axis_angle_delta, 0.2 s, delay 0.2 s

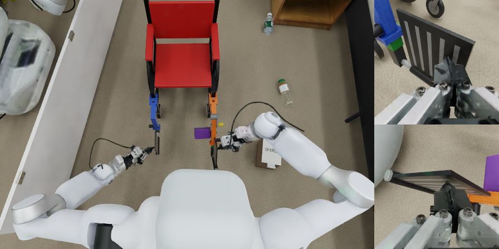R 353 -111 301, -13 54 -83, 96 27 2, 0. L 377 214 170, 59 -69 -42, -76 -65 0, 0. Camera 45 21 1440, 35 2 -94, 6 -100 0

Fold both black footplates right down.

right position: -1.3 4.0 -0.6; rotation: 0.26 0.31 0.91 0.6
left position: 0.5 -5.0 -1.2; rotation: -0.81 -0.50 0.29 0.3
